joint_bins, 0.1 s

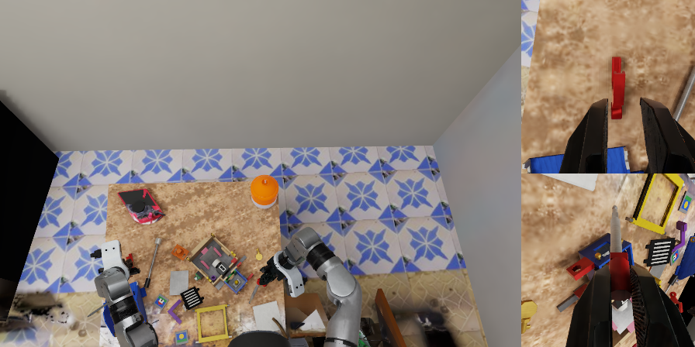R joints -87 -33 81 40 -79 -76 -32, 245 -18 108, -34 54 -77, -40 65 64, 10. L joints -39 50 16 35 -4 68 -35, 317 386 74, 49 9 -87, 23 -97 3, 18. Camera 73 13 1146, 44 -3 -90, -3 -100 2

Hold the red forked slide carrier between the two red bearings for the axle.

128 128 128 128 128 128 128 0 127 128 128 129 128 128 129 60
